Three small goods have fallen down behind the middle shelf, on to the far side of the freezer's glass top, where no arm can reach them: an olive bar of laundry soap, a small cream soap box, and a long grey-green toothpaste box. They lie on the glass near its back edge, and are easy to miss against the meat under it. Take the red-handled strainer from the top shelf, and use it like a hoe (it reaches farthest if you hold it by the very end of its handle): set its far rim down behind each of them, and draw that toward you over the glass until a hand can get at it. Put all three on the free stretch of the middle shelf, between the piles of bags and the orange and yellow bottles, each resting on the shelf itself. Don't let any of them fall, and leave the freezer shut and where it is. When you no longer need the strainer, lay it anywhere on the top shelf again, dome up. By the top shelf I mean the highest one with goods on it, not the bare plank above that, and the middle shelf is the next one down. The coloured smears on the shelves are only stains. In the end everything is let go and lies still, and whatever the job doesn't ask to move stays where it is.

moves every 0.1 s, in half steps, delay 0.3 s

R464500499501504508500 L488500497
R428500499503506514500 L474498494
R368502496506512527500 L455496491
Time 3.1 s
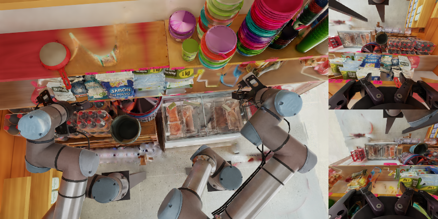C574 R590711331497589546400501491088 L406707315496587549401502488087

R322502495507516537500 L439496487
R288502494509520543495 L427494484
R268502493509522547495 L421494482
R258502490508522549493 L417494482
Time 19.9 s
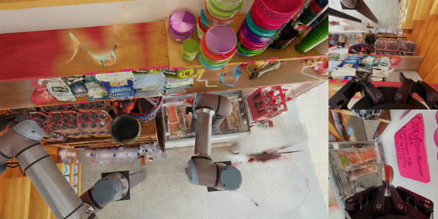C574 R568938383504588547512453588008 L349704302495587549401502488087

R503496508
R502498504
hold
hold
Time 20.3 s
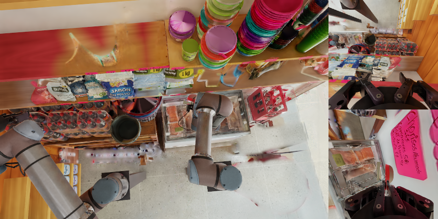C574 R570937387506588548514452587008 L349704302495587549401502488087

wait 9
R501526512496498500493
R502552522492496501493
R503588536490496501493
R505614546488494501493
R506626549492496501493
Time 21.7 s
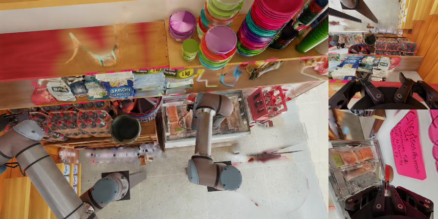C574 R571938388505588548514452587008 L349704302495587549401502488087

R507632547494498502493
R506610523496496500493
R506588498
R507558464498492500493
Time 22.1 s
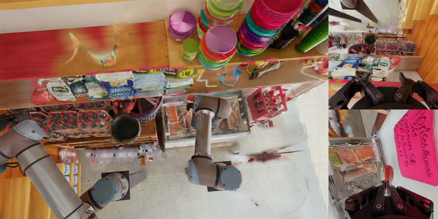C574 R571950392504590544513456589008 L349704302495587549401502488087

R509534436500490500493
R511516409498486500493
R513506385498484500493
R516502367496484502493
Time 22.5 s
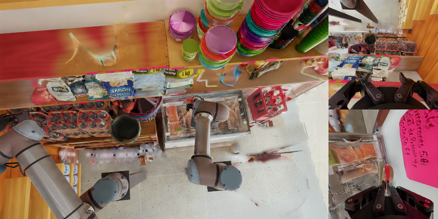C574 R571961393503590543511457590008 L349704302495587549401502488087

R517496355494482502493
R520494347492482501493
R522492339490484499493
R524490335488484499493
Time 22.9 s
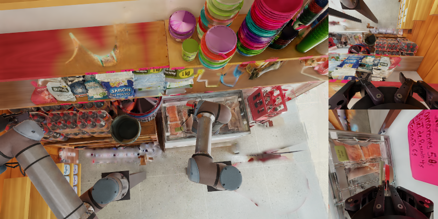C574 R573963380500591542505458591008 L349704302495587549401502488087

R527488332488486499493
R527486332486488501493
R527486330486488501493
R521486347488492501493
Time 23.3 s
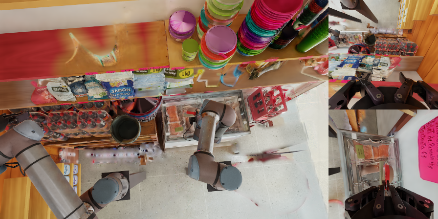C574 R576962361498592539499461592008 L349704302495587549401502488087

R518488363488494499493
R512490395492496499493
R508494418494498500493
R505470460
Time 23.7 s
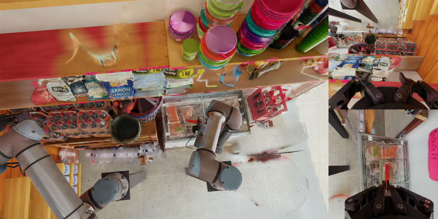C574 R579960342496594533494467594008 L349704302495587549401502488087

R503444492500500500493
R518414531504504500493
R533392563508510501493
R568396585508520499493
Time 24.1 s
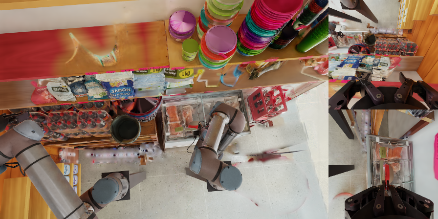C574 R580959331496595530493469595008 L349704302495587549401502488087

R599406602510530499493
R638430613510540499493
R667450621508548499493
R691466625508554499493
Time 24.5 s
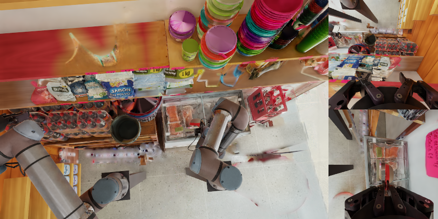C574 R583948337497595533496467594008 L349704302495587549401502488087

R707476630508558497493
R715482632510560497493
R717484633510562497493
R719484633510562497493
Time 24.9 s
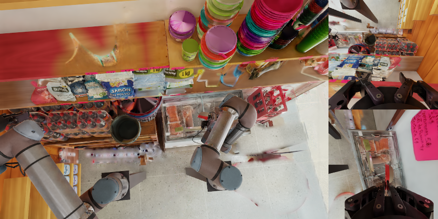C574 R601941350504593536513464592008 L349704302495587549401502488087

R719484633510562497493
R694484617508554497493
R669486601506548498493
R619488571504532498493
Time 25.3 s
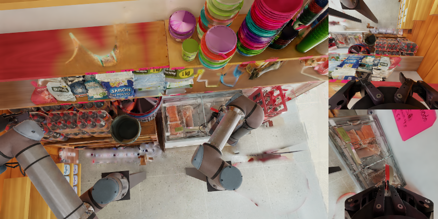C574 R626940366514592537536460585008 L349704302495587549401502488087

R577492546504522498493
R544494525502512498493
R525494514502506500493
R514496507
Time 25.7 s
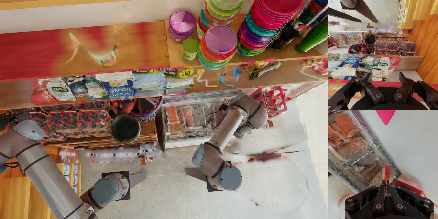C574 R646939378522591536551458575008 L349704302495587549401502488087

R510498505
R506496504
R504496504
hold
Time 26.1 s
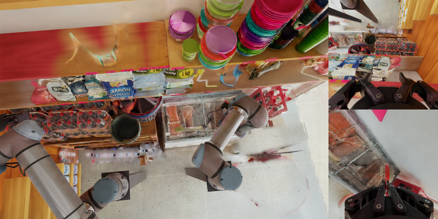C574 R650938380524590536554457573008 L349704302495587549401502488087

hold
hold
hold
hold
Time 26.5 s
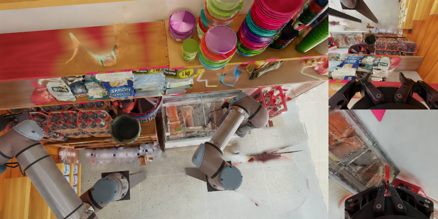C574 R651938381523590536554457572008 L349704302495587549401502488087

hold
R503528510
R510554521
R518592533
R521620542
R523632542
R523638538
R507614515
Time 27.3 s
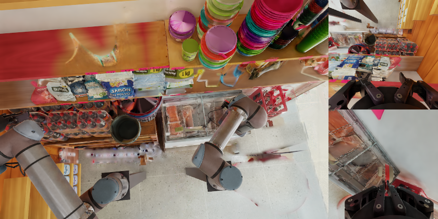C574 R652943383523590536554457572008 L349704302495587549401502488087

R493590491
R473558464498498500493
R458536443
R446518420498496500493
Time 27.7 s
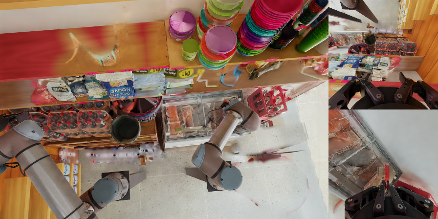C574 R655958388523590536554457572008 L349704302495587549401502488087

R435508399496492502493
R427502380494490502493
R424496370494486504493
R424492364494484504493
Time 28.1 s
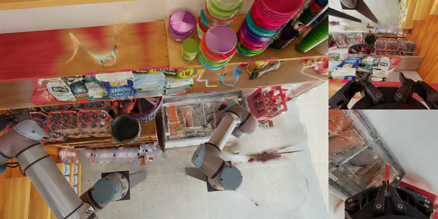C574 R651963382523590536553457573008 L349704302495587549401502488087

R422490358492482505493
R425488350492478505493
R427488346490476505493
R432486340490472505493
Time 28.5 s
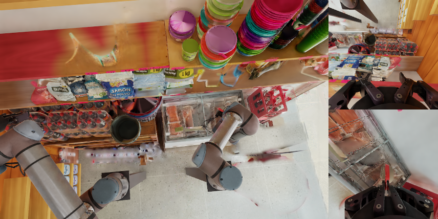C574 R642963367520592535550460577008 L349704302495587549401502488087

R434486339488470505493
R441488351490474505493
R444492365490480505493
R456494394492488505493
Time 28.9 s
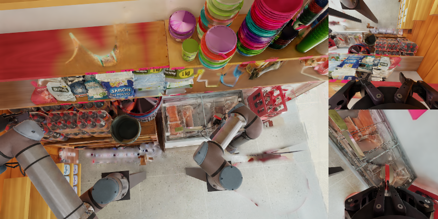C574 R633962349515593533542464583008 L349704302495587549401502488087

R466496419494494504493
R476498446496496504493
R484498467
R491500481
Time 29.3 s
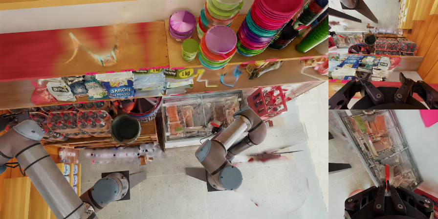C574 R627961333510595530535468588008 L349704302495587549401502488087

R495500490
R496502494
R496502496
R496502496
